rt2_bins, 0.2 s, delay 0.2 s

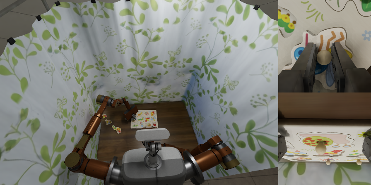R 404 -48 24, 71 -2 -71, 3 100 0, 66. L 505 101 27, -32 -27 -91, -64 77 -1, 11. Camera -125 61 1298, 62 -2 -78, -6 -100 -2

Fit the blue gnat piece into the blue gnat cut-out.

0 128 128 128 128 128 128 59 127 128 128 128 128 128 255
